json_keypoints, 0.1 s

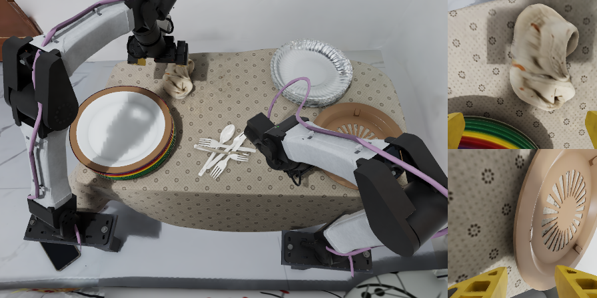R 214 -271 60, 35 -58 -73, 36 -64 68, 36. L 433 141 117, 24 -1 -97, 4 -100 2, 94. Camera -113 -76 784, 42 4 -91, 9 -100 0
{"right": {"points": [172.1, -201.5, 148.5, 204.2, -253.1, 41.3, 224.7, -289.0, 79.5]}, "left": {"points": [403.9, 142.1, 233.3, 435.4, 83.6, 118.2, 430.8, 197.9, 115.7]}}

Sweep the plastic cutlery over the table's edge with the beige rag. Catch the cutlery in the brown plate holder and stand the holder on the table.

{"right": {"points": [162.4, -203.0, 139.6, 200.0, -261.8, 38.1, 219.8, -293.7, 79.2]}, "left": {"points": [406.8, 126.8, 221.5, 439.6, 70.9, 105.5, 433.0, 185.1, 105.0]}}
